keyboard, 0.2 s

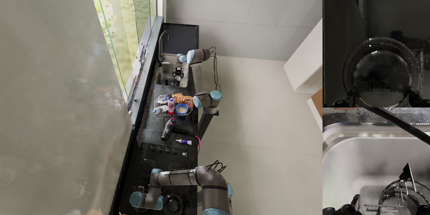R 206 1461 1435, -8 79 -61, -99 0 14, 81. L -146 1351 90, 0 100 0, 99 0 -14, 87. Camera 1640, 0 82 57, 100 0 0

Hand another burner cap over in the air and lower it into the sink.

R> d1 r13 w5 L> r15 w1 x13
